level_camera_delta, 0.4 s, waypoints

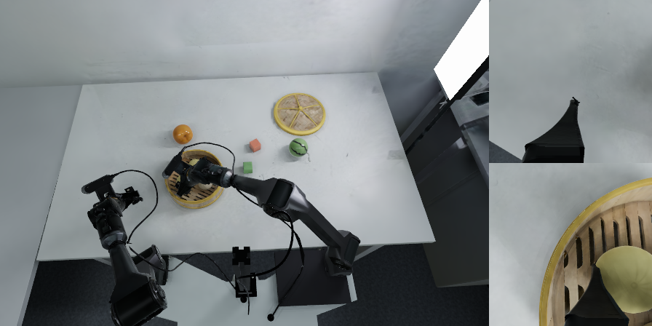R -237 998 447, -44 87 23, 46 0 89, 46. L -419 902 338, -26 85 46, 87 0 49, 75. Camera 1053, -1 89 46, 100 1 0

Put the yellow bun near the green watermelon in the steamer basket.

R501506500500500500530 L500500500500500500501
